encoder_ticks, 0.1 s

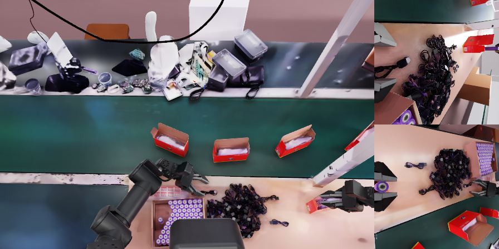R joints 48 -69 -33 -89 -25 -16 76, 278 -464 173, 11 64 -76, 99 -16 0, 18. L joints -27 17 -43 -58 1 -14 -75, 353 -23 21, -31 -83 -46, -94 32 5, 51. Camera 18 25 1304, 44 2 -90, 2 -100 -1
2594,1268,1667,1032,1761,1868,2917,18,1744,2240,1563,1388,2061,1884,1195,51

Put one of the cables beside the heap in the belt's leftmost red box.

2572,1250,1712,1074,1751,1835,2907,3,1741,2244,1558,1385,2061,1886,1191,24
